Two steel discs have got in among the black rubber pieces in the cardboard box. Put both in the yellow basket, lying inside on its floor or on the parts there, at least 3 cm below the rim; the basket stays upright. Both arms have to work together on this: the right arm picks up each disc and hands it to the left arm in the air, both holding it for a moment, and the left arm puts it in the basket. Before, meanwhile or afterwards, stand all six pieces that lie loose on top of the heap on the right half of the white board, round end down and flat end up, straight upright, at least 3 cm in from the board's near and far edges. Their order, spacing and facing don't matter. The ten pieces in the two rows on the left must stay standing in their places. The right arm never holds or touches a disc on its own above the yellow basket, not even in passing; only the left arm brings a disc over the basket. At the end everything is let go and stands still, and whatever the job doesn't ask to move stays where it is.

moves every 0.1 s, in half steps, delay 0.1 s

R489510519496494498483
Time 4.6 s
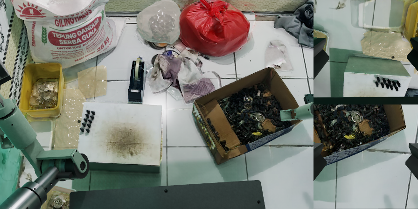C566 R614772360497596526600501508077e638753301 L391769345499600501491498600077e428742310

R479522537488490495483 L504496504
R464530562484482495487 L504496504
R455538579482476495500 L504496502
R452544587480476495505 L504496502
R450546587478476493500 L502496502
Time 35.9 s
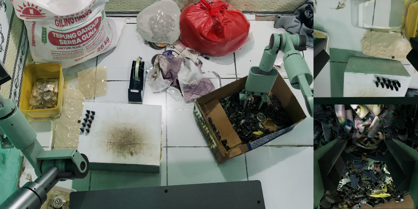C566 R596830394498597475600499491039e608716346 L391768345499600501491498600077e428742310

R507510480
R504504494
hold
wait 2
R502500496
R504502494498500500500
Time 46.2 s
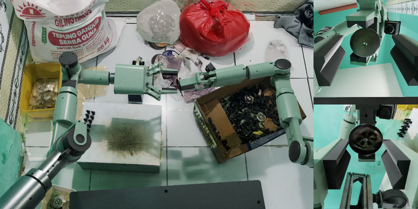C566 R519758381402504481501599517034e604743321 L519759384600501495505483598050e438733316

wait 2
L506500498
L512500497
L512500495
L512498495e493512491
L508498499500500500495e488510495
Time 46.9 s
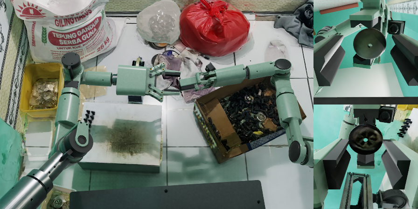C566 R519758381402504481501599517034e604743321 L521759383600500495505483598050e439733315

L502502498500500500495
L500502500500500500495
L500500500500500500494
L500500500500500500494
L500500500500500500495
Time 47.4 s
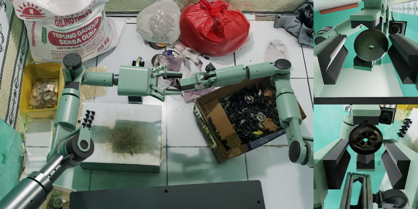C566 R519758381402504481501599517034e604743321 L522759383600500494506483598042e438735314

L500500502500500500494
L500500502500500500494
L498500500500500500495
L498500500500500500494
L500500500500500500494
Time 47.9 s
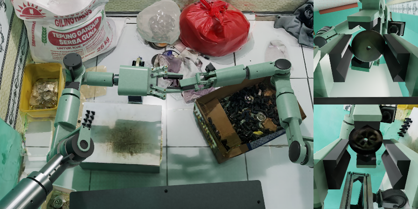C566 R520758380402504480501599517034e604743321 L522759383600500495505483598033e438735314

L500500500500500500495
L500500500500500500494
L500500500500500500495
L500500500500500500495
L500500500500500500507
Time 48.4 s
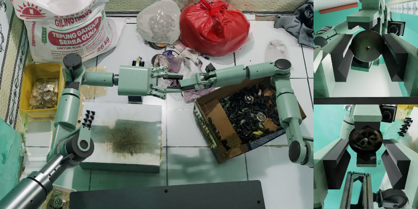C566 R520758380402504480501599517034e604743321 L522759383600500495505483598031e438735314

hold
hold
hold
R500500500500500500516
R500500500500500500516
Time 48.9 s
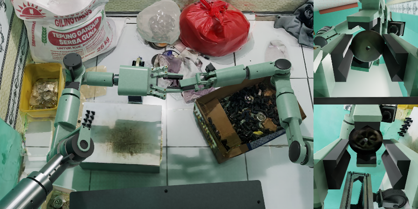C566 R520758380402504480501599517035e604744321 L522759383600500495505483598031e438735314

R500498500500500500513
R500500500500500500505
R524500496500500496500
R551500491501500490500
R587504486505498482500 L476500502e478512497
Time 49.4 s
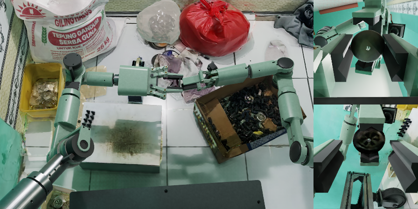C566 R523757381402506481503598518048e606744321 L522759383600500495505483598031e437735314

R611508484507498478500 L454498505e466514498
R621518486516498469500 L421506511499498510500
R623526488523496461500 L399510515499498520500
R613530494529492458500 L386520520498498532500
R600534499533490456500 L384528526495498542500
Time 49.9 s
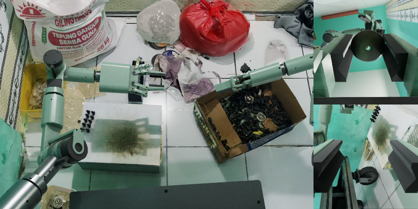C566 R551761377408534481527591532048e622746318 L504760385599510495506486599031e430737315

R588536502533488456500 L384528528495496546500
R580536503533486458500 L384528528497494546500
R572536505533482458500 L384528528497494546500
R568536507531480458500 L382530528497494546500
R564536506529480458496 L382532528499494544500
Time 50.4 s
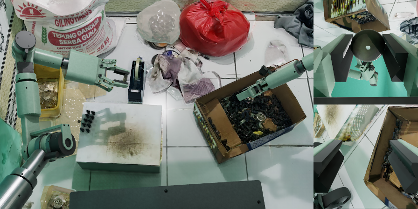C566 R572771377431571486551561561048e635743320 L473769392587549498506494600031e420734320

R564534508527478458500 L382534526499492544500
R564536506525476458500 L384536524499492544500
R564536508525474458500 L384538522501494544500
R566542508521474455500 L384540520501494544500
R566550508519474455500 L384542520501492544500
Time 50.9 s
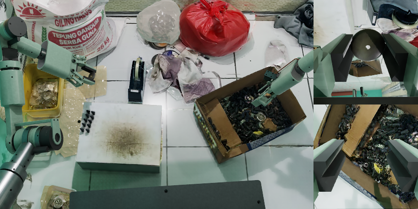C566 R589781379466594495551522583045e642740321 L443778398560580502502496600031e410730324

R564572506515474459500 L384544518503492544500
R564592506513476461500 L385546516503494542500
R546610505508486476500e502526466 L387550514503494542500
R528622502503496490500e495534458 L387550516505494542500
R516616497 L389548514505494542500
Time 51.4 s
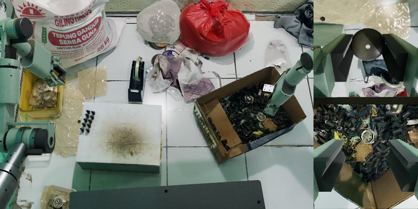C566 R603803382496600504537498593045e646741317 L413790403524597507498493600031e404729324

R510604499 L389548514505492542500
R504576498 L411540512504494534500
R500554498 L429532507502496526500
R498534500 L462516503501498512500
R500524500 L490502501
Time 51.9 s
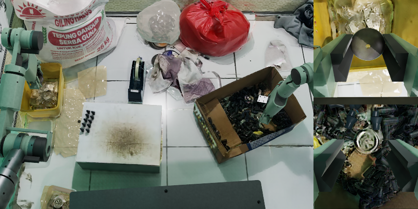C566 R605824382497600504537498593045e644746311 L390800406494599511496489599031e401732321

R500512500
hold
hold
hold
R502512500498498500500 L499518508
R502522502496498500500 L499534514
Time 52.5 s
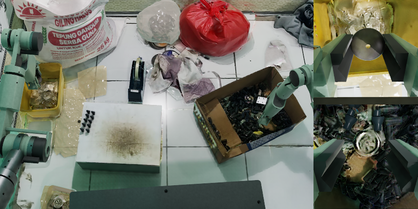C566 R605827382497600503537498593045e643747311 L389801406493599511496489599031e401731321

R500522502 L499552518
R498520502 L499566522
R500518500 L497570518
R500514500 L495568514
R500506500 L495556508
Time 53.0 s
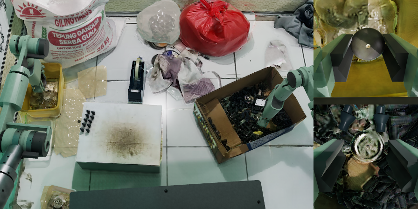C566 R605832382497600502537500593045e642747311 L389817410493599511497489599031e401728324

L498540506
L498530506
L498526504
R500500500500500500495 L500514504500500500515
R500500500498500500495 L500502502500500500515
